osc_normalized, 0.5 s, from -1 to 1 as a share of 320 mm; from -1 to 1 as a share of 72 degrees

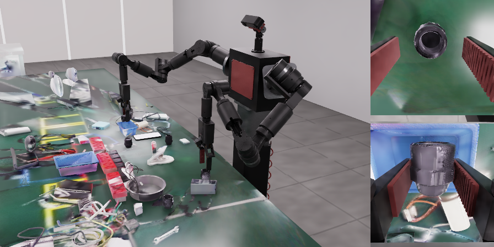R 533 -481 90, -1 0 -100, 10 -100 0, 42. L 319 250 77, 0 -1 -100, 0 -100 1, 67. Camera 931 1679 846, -32 -88 -34, -94 34 0

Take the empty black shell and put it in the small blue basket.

[-0.002, -0.023, -0.074, 0.000, 0.000, 0.000, 0.43, 0.000, 0.005, -0.055, 0.000, 0.000, 0.000, -0.59]
